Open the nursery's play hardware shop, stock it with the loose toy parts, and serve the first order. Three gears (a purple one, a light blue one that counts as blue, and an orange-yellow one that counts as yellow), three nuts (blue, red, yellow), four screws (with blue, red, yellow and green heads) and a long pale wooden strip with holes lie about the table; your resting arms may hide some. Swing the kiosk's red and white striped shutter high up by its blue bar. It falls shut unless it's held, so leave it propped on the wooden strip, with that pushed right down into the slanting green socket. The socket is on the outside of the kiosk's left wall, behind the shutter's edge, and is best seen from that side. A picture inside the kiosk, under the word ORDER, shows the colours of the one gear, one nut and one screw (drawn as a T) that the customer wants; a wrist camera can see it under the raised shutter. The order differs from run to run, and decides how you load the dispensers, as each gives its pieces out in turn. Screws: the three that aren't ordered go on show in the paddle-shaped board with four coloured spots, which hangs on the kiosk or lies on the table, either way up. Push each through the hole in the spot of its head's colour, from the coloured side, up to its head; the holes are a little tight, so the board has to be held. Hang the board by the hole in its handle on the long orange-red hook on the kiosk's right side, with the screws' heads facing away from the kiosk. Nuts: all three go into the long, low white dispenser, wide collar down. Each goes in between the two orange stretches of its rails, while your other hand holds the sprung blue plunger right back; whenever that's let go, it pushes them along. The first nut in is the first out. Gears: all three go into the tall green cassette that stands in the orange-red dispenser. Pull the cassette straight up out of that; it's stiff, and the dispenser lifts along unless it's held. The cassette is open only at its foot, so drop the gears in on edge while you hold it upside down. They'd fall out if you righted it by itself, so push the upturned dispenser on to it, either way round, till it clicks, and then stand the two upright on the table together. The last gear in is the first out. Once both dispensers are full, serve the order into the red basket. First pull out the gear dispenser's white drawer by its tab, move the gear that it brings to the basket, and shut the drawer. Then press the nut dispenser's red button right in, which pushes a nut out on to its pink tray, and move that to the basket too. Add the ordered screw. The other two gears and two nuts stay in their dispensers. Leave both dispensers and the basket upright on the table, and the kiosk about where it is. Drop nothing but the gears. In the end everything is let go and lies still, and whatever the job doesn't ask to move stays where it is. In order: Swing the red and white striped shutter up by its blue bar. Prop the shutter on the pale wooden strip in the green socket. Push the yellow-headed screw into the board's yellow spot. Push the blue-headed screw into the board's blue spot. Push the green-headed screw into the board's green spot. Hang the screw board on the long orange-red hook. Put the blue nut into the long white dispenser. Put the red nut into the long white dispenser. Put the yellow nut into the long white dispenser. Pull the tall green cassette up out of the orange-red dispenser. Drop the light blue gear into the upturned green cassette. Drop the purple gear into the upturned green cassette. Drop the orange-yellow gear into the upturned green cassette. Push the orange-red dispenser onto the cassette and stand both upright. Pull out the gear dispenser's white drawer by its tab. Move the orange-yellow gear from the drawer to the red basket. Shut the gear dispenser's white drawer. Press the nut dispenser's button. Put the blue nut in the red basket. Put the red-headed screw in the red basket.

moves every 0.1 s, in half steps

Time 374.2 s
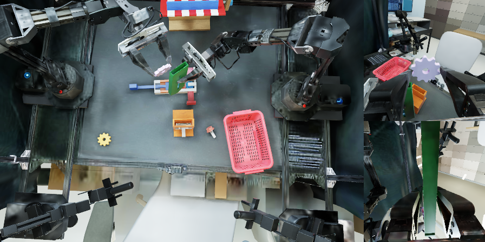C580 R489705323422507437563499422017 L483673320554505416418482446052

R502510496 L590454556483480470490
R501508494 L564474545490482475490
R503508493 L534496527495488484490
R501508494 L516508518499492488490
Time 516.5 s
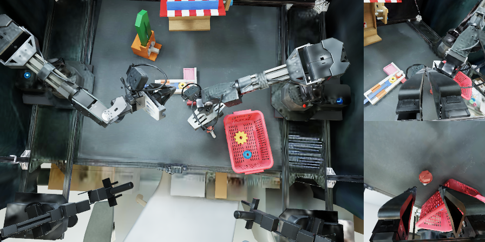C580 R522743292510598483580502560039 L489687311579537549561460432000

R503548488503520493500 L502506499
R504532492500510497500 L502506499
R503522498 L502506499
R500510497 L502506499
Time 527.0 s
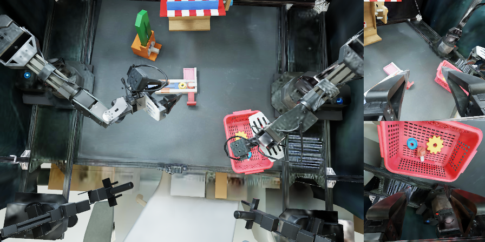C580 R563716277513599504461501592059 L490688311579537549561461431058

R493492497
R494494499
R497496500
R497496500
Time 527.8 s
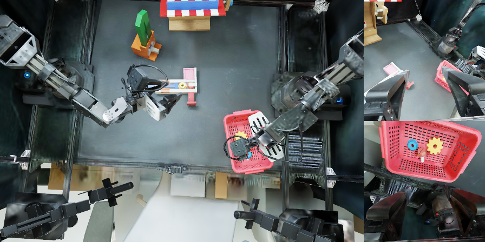C580 R563716277513599504461502592059 L490688311579537549561461431058

hold
R497496500
R499496498
hold
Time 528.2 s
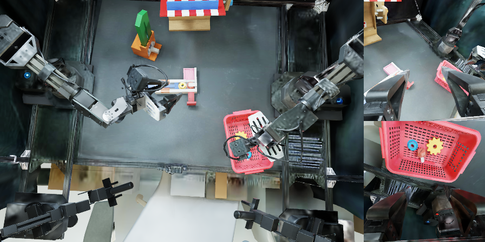C580 R563715277513599503461502592059 L490688311579537549561461431058

hold
hold
hold
hold
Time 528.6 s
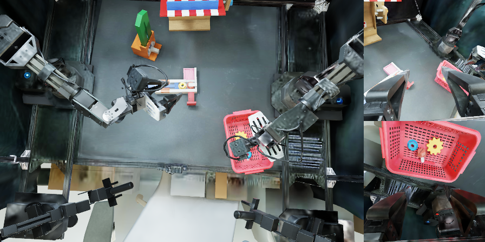C580 R563715277513599503461502592059 L490688311579537549561461431058

done
